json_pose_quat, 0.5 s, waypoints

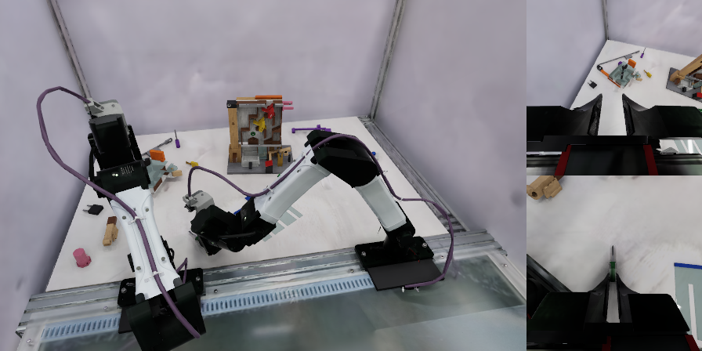R 123 201 26, 70 51 -51, 60 -80 3, 10. L 204 369 272, 92 30 -25, 31 -95 0, 39. Camera -472 137 727, 76 -14 -63, -17 -98 0
{"right": {"position": [0.123, 0.201, 0.026], "rotation": [0.147, -0.821, -0.282, -0.474], "gripper": 0.010}, "left": {"position": [0.204, 0.369, 0.272], "rotation": [0.094, -0.781, -0.123, -0.605], "gripper": 0.039}}

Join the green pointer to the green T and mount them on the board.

{"right": {"position": [0.128, 0.187, 0.066], "rotation": [0.144, -0.824, -0.269, -0.478], "gripper": 0.000}, "left": {"rotation": [0.094, -0.782, -0.123, -0.604]}}
